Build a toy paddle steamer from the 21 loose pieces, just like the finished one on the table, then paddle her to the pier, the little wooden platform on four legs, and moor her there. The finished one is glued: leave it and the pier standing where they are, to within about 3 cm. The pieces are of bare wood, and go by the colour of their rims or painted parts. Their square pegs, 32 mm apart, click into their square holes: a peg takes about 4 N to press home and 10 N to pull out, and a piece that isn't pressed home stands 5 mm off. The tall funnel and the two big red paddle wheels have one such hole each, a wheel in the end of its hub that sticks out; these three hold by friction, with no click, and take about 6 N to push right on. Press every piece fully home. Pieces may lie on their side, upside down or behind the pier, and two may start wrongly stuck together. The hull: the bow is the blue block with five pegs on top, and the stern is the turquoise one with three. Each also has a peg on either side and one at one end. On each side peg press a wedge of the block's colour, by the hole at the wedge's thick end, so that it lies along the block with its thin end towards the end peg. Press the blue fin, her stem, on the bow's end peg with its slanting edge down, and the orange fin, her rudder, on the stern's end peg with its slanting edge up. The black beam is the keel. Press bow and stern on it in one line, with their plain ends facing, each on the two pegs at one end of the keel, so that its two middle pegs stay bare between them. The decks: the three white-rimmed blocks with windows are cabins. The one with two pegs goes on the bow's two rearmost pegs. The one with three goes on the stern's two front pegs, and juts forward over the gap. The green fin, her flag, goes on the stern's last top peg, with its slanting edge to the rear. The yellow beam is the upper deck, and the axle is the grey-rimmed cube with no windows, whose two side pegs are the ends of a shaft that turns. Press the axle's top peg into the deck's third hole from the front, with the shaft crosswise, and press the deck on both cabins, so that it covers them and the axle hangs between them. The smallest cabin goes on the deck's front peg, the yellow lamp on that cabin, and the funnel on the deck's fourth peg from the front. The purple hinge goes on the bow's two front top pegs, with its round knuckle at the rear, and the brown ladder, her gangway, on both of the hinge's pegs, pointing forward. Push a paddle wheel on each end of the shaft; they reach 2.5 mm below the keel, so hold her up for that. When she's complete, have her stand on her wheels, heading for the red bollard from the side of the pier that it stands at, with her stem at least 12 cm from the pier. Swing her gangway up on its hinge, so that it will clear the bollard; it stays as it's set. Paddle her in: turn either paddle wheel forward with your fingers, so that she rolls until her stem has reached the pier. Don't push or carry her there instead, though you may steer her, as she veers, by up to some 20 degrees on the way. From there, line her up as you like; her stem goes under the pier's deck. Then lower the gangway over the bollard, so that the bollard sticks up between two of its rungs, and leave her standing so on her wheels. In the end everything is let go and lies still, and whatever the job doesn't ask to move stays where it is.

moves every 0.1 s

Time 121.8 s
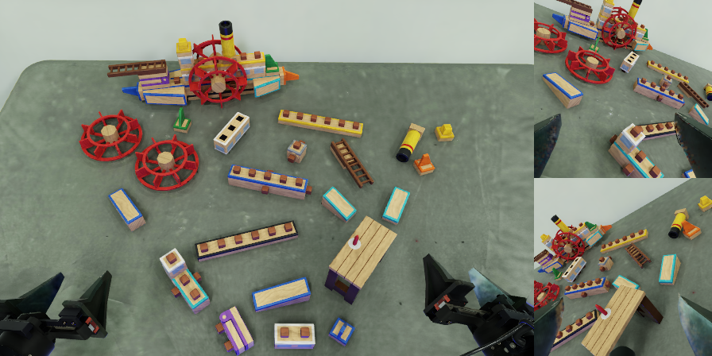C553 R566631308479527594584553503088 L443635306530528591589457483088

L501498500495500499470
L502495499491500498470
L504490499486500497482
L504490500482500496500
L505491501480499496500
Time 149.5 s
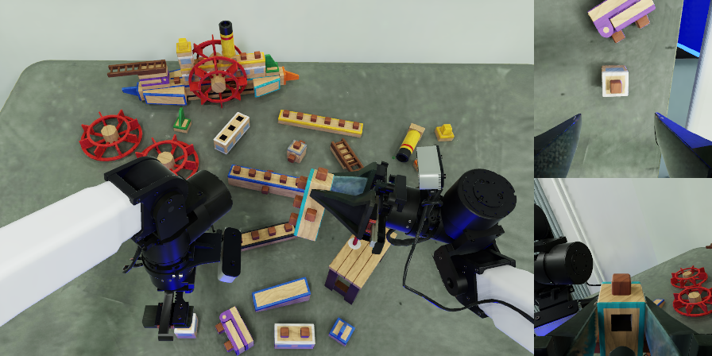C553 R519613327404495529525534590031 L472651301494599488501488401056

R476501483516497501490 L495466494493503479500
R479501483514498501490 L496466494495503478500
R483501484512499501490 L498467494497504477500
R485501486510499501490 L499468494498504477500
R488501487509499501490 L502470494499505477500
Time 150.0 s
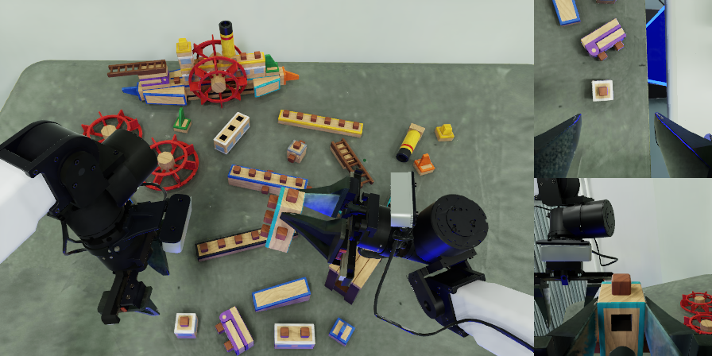C553 R509612319403488522521513597031 L469636299529594480494481402056

R489502488508499501490 L504472495500505477500
R490502489506499501490 L507475497501505476500
R491502490505499501490 L509476499501505476500
R493503492505500500490 L511479502501505476500
R494503492504500500490 L511482503501504477500
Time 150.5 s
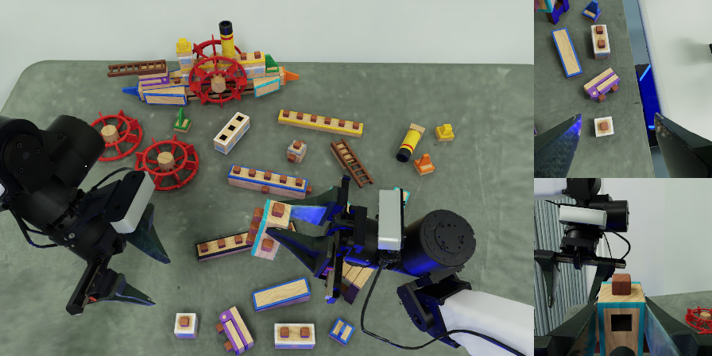C553 R505611314403484519519503598031 L472626299558579478483485403056

R495503493503500500490 L513485506501504477500
R495502493503499501490 L514488508501503476500
R497502496 L514492512500503476500
R499503498 L514494515500502476500
R500504499 L513497516501501477500
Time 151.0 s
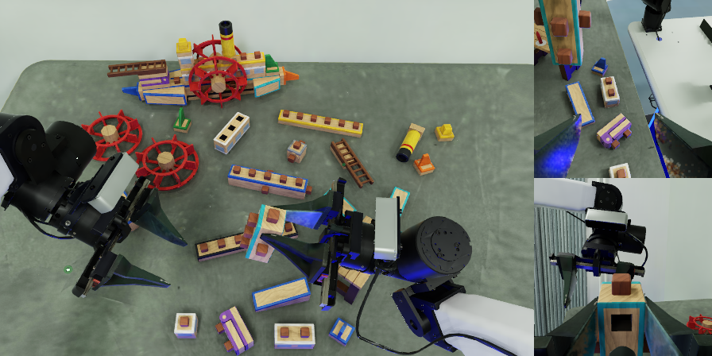C553 R503611312403482517518499598031 L477624305580554474476489403056

R500505499 L512497516501500478500
R500504500 L509497516501499480500
R500504500 L506497515501498482500
R499503500 L504496509502498488500
R499503500 L503496508502498490500
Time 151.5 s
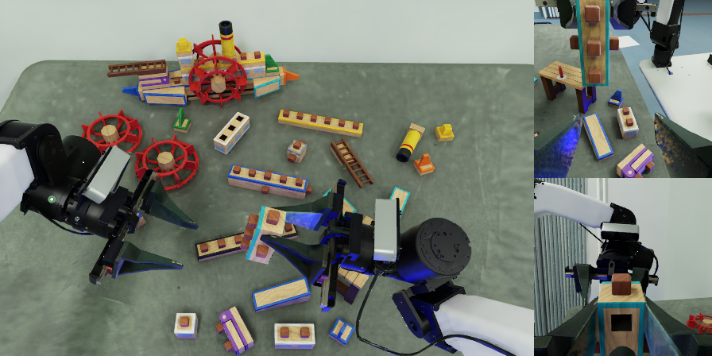C553 R503611312403482517518499598031 L480624310591535476476494403056

R500502500 L502497509502497490500
L501498508501498491500
L501497508501498492500
L501497507501498492500
L501496506501498493500
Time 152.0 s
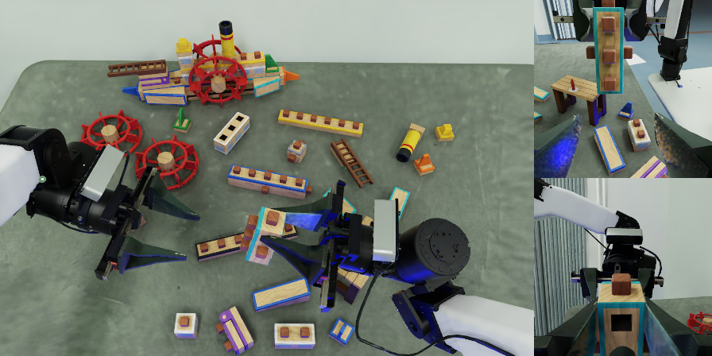C553 R503612312403482518518500598031 L481624314595524479479498402056

L500497506501497493500
L500497507501497492500
L500498505501498494500
L500497503501499497500
L500497501
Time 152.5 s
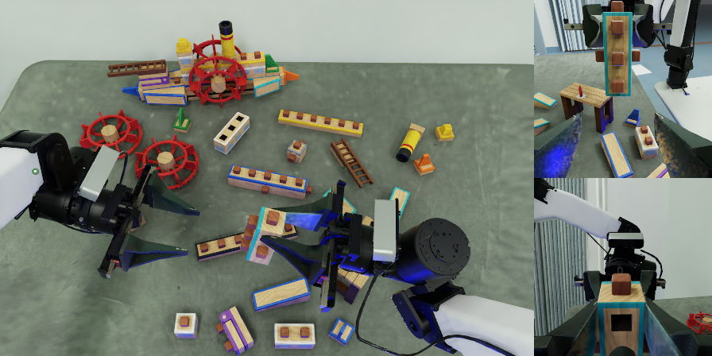C553 R503612312403482518518500598031 L481625316597518482481500402056

L500497501
L500497500
L500497500
L500497500
L499498500
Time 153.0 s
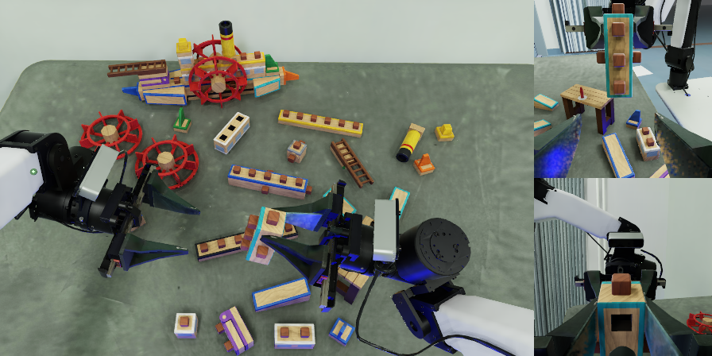C553 R503612312403482518518500598031 L481624316597517482482500402056

hold
hold
hold
hold
L511501498
L521502496
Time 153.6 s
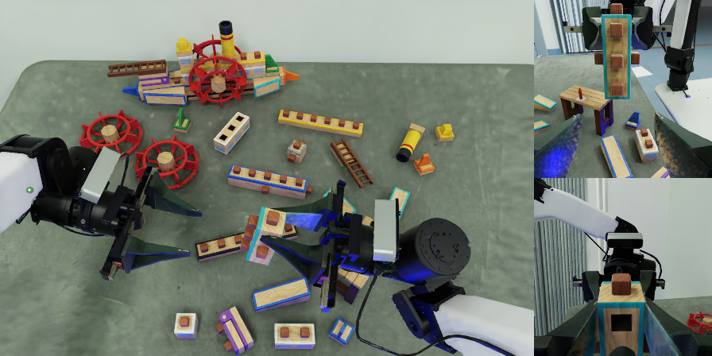C553 R503612312403482518518500598031 L483624315597517482481500402057

L527503497
L527504500
L525504501
L523504503
L520503503500498502500
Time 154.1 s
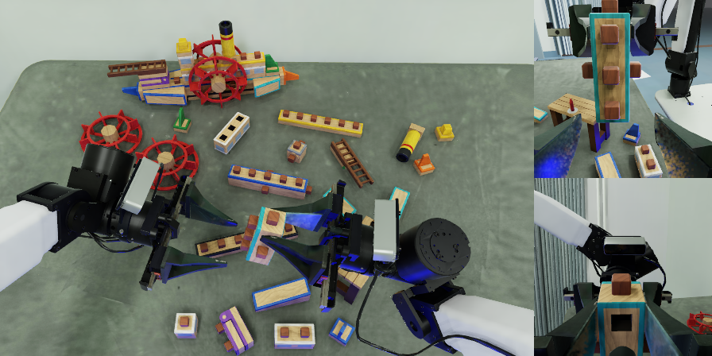C553 R503612312403482518518500598031 L495626312597516481480500402057

L517503502
L511502502
L509502503
L510502502
L509502502
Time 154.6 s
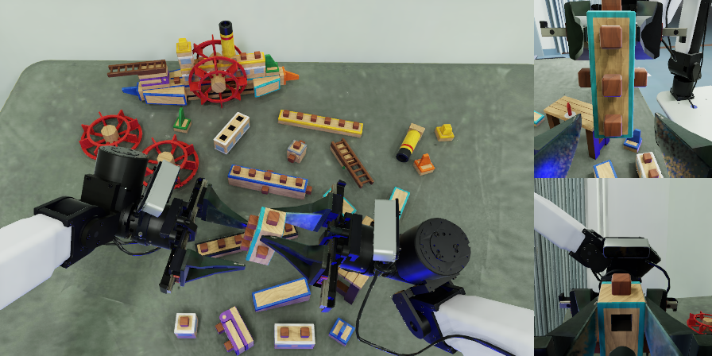C553 R503612312403482518518500598031 L500627312597517481481499402057

L507503503
L507503503
L507503502
L508503502
L508504502
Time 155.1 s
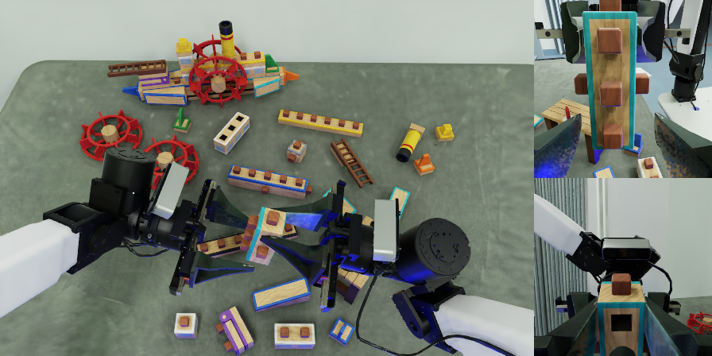C553 R503612312403482518518500598031 L503627311597517481481499402057

L506503503
L503503504
L501502504
L501502503
L501502503
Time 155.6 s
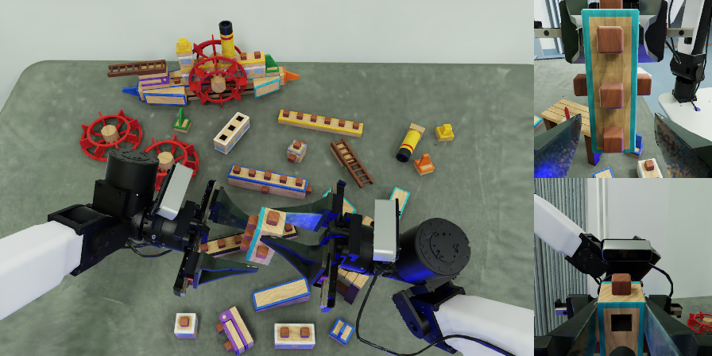C553 R503612312403482518518500598031 L504627311597517481481499402057

L501502503
L501502502
hold
hold
hold
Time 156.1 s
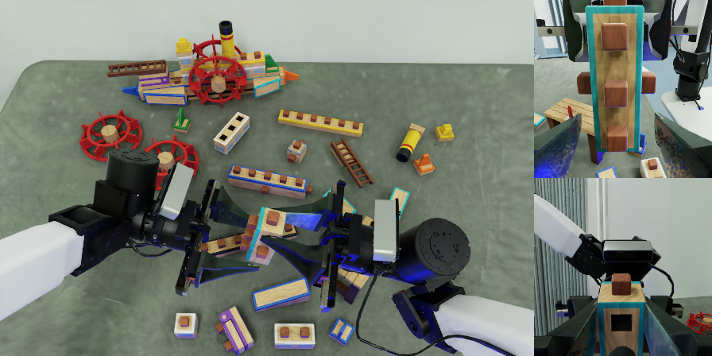C553 R503612312403482518518500598031 L504628312597518482482500402057

hold
L500500500500500500460
L500500500500500500460
L500500500500500500460
L500500500500500500470
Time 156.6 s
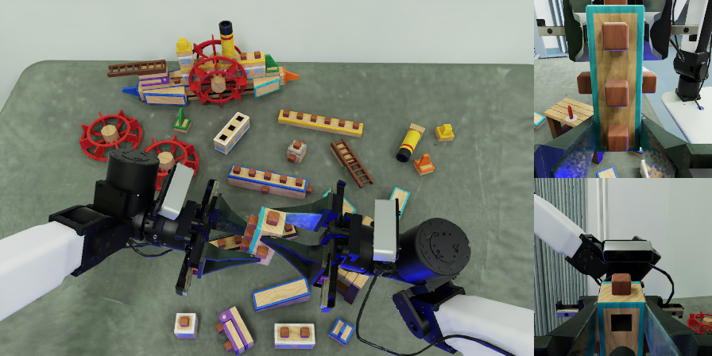C553 R503612312403482517518500598031 L504628312597518482482500402031

L500500500500500500470
L500500500500500500470
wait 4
R500500500500501500514
R500500500500501500514
R499500500500500500511
hold
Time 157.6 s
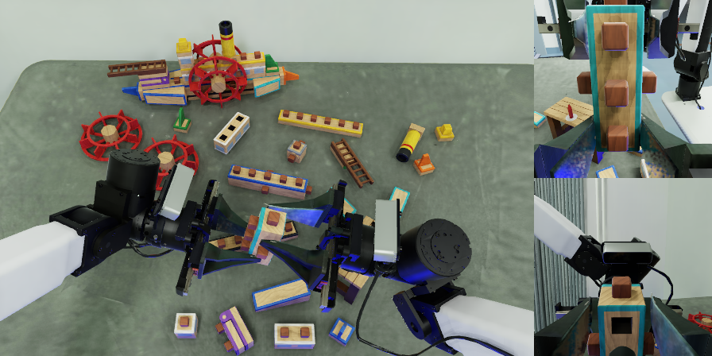C553 R503612312403482518518500598044 L504628312597518483482500402031

hold
hold
hold
R508501498
R517502497
R526502500499502500500
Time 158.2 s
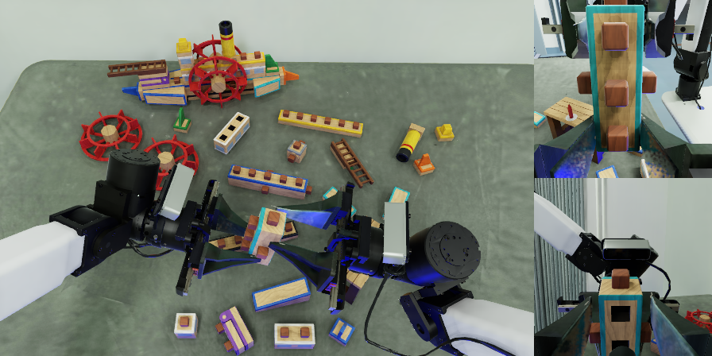C553 R507613312403483519519500598044 L504628312597518483482500402031

R530502503498503499500
R527500516497506499513
R521499525495508498513
R518498532494510498507
R517497534493511497500
